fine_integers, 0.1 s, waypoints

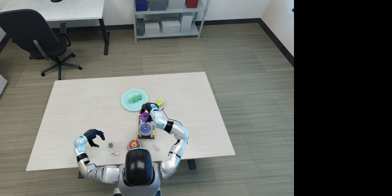R 336 -43 280, -26 71 -65, 95 30 -5, 61, tips -57 46 113, -56 118 120, -62 49 36. L 240 263 143, -35 -47 -81, 82 -57 -3, 42, tips 4 55 125, 4 107 131, 42 42 54. Camera -154 -32 1215, 56 -3 -83, -7 -100 -1
33636,-4256,27987,-14187,-18766,-5912,6074,-5744,4611,11252,-5615,11791,12007,-6198,4883,3590,24047,26324,14289,24406,12857,-8134,4211,375,5508,12476,397,10675,13142,4181,4182,5414

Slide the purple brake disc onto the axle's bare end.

33621,-4344,27916,-14217,-18735,-5939,4572,-5744,4607,11251,-5618,11809,12006,-6196,4883,3586,24057,26331,14319,24386,12853,-8135,4797,365,5554,12474,383,10622,13133,4181,4182,5408
